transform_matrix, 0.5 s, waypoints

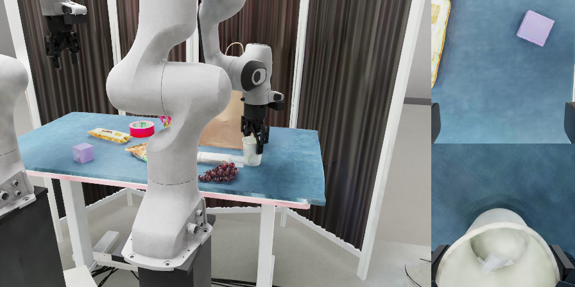R 416 -362 59, 0 1 -100, -75 -66 0, 67. L 334 256 314, 2 -2 -100, -100 -4 -2, 85. Camera -652 -537 504, 89 26 -37, 28 -96 0
right matrix: 0.660 -0.751 -0.004 0.416 -0.751 -0.660 0.006 -0.362 -0.007 -0.001 -1.000 0.059; gripper: 0.067
left matrix: 0.035 -0.999 0.019 0.334 -0.999 -0.036 -0.017 0.256 0.018 -0.018 -1.000 0.314; gripper: 0.085

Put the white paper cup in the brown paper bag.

right matrix: 0.831 -0.556 -0.005 0.427 -0.556 -0.831 0.007 -0.354 -0.008 -0.003 -1.000 0.243
